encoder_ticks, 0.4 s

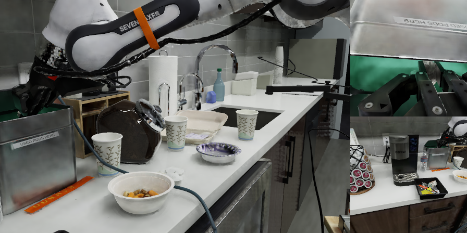R joints -7 37 5 -76 -16 148 18, 864 -65 203, 55 -12 -83, 22 98 0, 19. Camera 380 620 372, 17 -96 -21, -98 -18 0
1965,2470,2105,1181,1870,3730,2252,19

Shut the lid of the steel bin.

1964,2465,2105,1174,1870,3732,2252,0
